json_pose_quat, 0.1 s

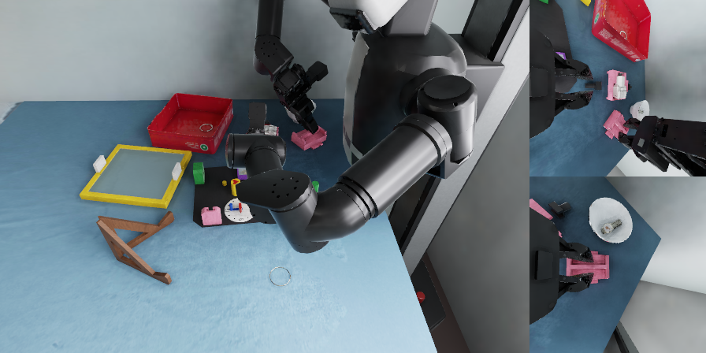R 143 -258 47, -37 -27 -89, -58 82 -1, 25. L 319 -141 47, -7 -78 -62, -100 9 0, 24. Camera 315 703 724, -1 -73 -68, -100 1 0
{"right": {"position": [0.143, -0.258, 0.047], "rotation": [0.226, 0.293, -0.926, 0.076], "gripper": 0.025}, "left": {"position": [0.319, -0.141, 0.047], "rotation": [0.322, 0.609, -0.663, 0.295], "gripper": 0.024}}

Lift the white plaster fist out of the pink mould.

{"right": {"position": [0.144, -0.256, 0.072], "rotation": [0.224, 0.294, -0.926, 0.074], "gripper": 0.026}}
